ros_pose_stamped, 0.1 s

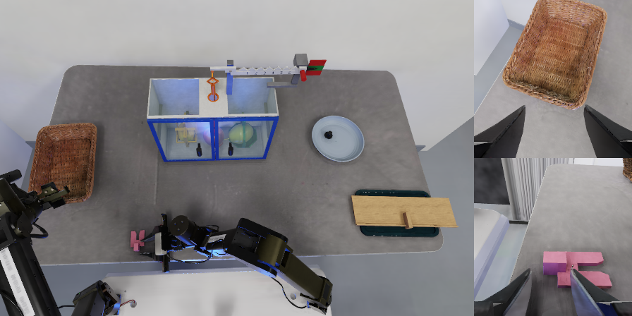R 157 220 14, -9 92 -39, 100 10 0, 35. L 254 435 250, 57 26 -78, 42 -91 0, 53. Camera 7 -18 1002, 42 -6 -91, -3 -100 5
right_pose: {position: {x: 0.1571, y: 0.2204, z: 0.0143}, orientation: {x: -0.562, y: -0.617, z: -0.369, w: 0.409}}
right_gripper: {position: 0.0350}
left_pose: {position: {x: 0.2536, y: 0.4347, z: 0.2505}, orientation: {x: -0.920, y: -0.205, z: -0.325, w: 0.071}}
left_gripper: {position: 0.0527}

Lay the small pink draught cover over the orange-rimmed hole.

right_pose: {position: {x: 0.1579, y: 0.2270, z: 0.0123}, orientation: {x: -0.568, y: -0.613, z: -0.369, w: 0.407}}
right_gripper: {position: 0.0344}
left_pose: {position: {x: 0.2536, y: 0.4347, z: 0.2505}, orientation: {x: -0.920, y: -0.205, z: -0.326, w: 0.071}}
